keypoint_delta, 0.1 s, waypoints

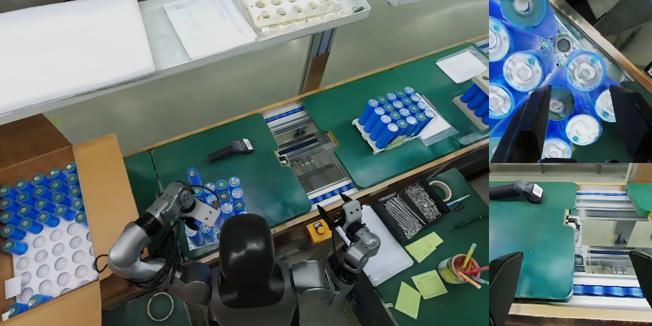R 271 903 345, -43 28 86, 90 3 44, 82. L -139 882 275, 25 96 -14, -48 0 -88, 47. Camera 1059, -1 88 48, 100 1 0

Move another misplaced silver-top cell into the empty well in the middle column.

R500500500 L502504493498501504494502495
